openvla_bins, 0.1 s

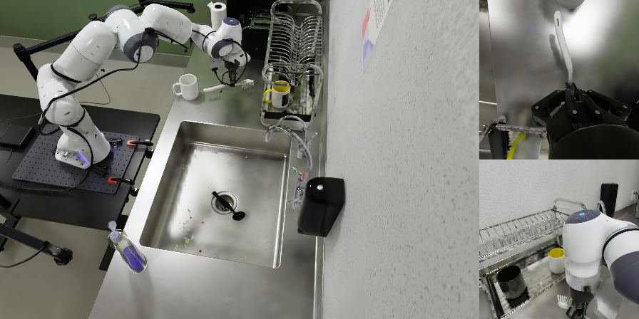R -36 -379 1642, -1 56 83, -5 -83 56, 10. Camera 1194, 0 -57 -82

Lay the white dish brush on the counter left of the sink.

128 130 131 128 128 128 0
